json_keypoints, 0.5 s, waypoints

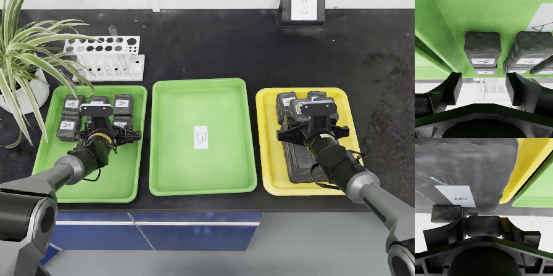R 432 -221 145, 81 5 -59, -8 100 -1, 53. L 450 268 76, 75 1 -66, -1 100 0, 62. Camera -25 6 896, 48 1 -88, 2 -100 -1
{"right": {"points": [335.2, -227.6, 215.4, 434.8, -257.2, 145.2, 429.1, -184.8, 144.3]}, "left": {"points": [360.8, 267.7, 156.1, 450.1, 309.6, 76.3, 450.8, 227.2, 76.3]}}

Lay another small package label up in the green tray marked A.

{"right": {"points": [332.7, -222.2, 236.4, 432.9, -226.7, 168.7, 429.3, -195.4, 168.7]}, "left": {"points": [360.8, 267.8, 156.1, 450.2, 309.5, 76.4, 450.7, 227.4, 76.3]}}
